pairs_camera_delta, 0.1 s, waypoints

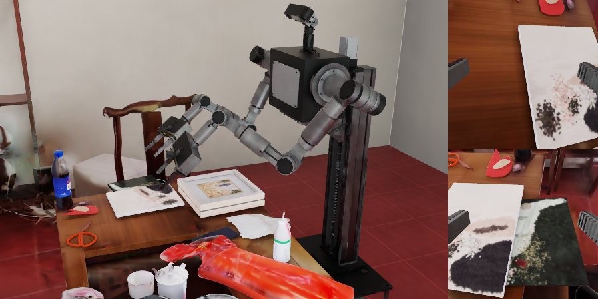R -296 6 2048, -69 68 -24, -50 -22 84, 92. L -226 103 1786, -68 69 26, -22 -52 82, 91. Camera 864, 0 -94 -34

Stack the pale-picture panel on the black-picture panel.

done
